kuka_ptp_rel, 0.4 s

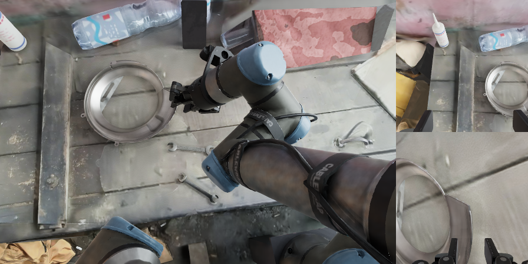R joints -55 -105 -137 -1 108 60, 433 -4 58, 19 48 -86, -30 -80 -52, 33. L joints -45 -53 -109 -85 73 42, 374 320 443, 50 4 -87, 1 -100 -4, 88. Camera 140 -1 753, 30 -5 -95, -15 -99 0

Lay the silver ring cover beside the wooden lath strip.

R: PTP_REL {A1 0.95, A2 -3.61, A3 0.42, A4 3.36, A5 -0.52, A6 0.54}
R: GRIP(29.7)
